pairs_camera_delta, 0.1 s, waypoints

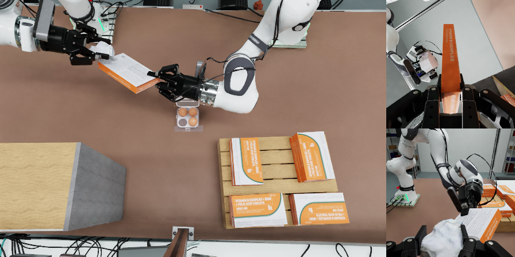R -269 -247 722, 94 9 32, 1 95 -31, 53. L -141 -171 779, -97 -25 6, -14 72 68, 26. Camera 1040, 0 -32 -95

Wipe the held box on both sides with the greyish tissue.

R: position x=-5 y=+9 z=+25 rotation rx=+0.2 ry=-0.3 rz=-0.6 grip=-40 | L: position x=-3 y=+9 z=+14 rotation rx=+17.7 ry=+5.2 rz=-1.9 grip=-26
